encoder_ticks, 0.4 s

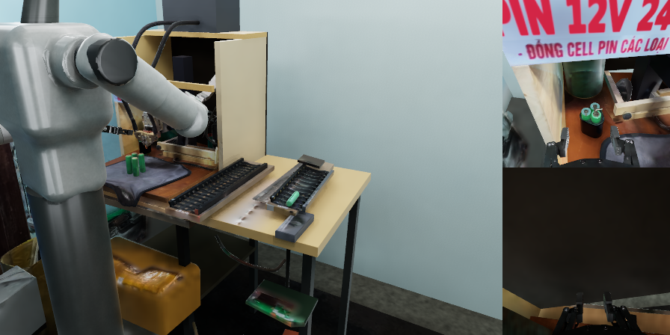R joints 56 -11 -69 -45 82 -2 -27, 658 164 131, 85 40 -34, 23 -86 -45, 27. L joints 44 12 -16 -134 -21 22 2, 364 324 107, 94 7 -34, 7 -100 0, 56. Camera -418 -939 515, 71 60 -36, 65 -76 0
2688,1927,1258,1536,2986,2023,1736,27,2554,2185,1866,527,1812,2294,2076,56

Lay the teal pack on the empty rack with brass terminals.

2713,1924,1214,1549,3052,2036,1715,70,2554,2185,1866,527,1812,2294,2076,56
